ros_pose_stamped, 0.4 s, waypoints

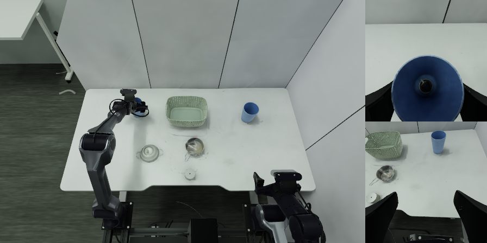R 118 -285 250, 77 11 -63, 8 -99 -8, 87. L 518 280 81, 57 -2 -82, -4 -100 0, 74. Camera -84 10 1015, 48 2 -88, 2 -100 -1
right_pose: {position: {x: 0.1177, y: -0.2848, z: 0.2502}, orientation: {x: -0.902, y: -0.019, z: -0.429, w: 0.051}}
right_gripper: {position: 0.0865}
left_pose: {position: {x: 0.5181, y: 0.2796, z: 0.0811}, orientation: {x: 0.954, y: -0.019, z: 0.300, w: 0.005}}
left_gripper: {position: 0.0740}

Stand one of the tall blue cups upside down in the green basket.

right_pose: {position: {x: 0.1352, y: -0.2403, z: 0.2581}, orientation: {x: -0.926, y: 0.021, z: -0.338, w: 0.168}}
right_gripper: {position: 0.0860}
left_pose: {position: {x: 0.4973, y: 0.2675, z: 0.1215}, orientation: {x: 0.956, y: 0.024, z: 0.292, w: 0.036}}
left_gripper: {position: 0.0329}
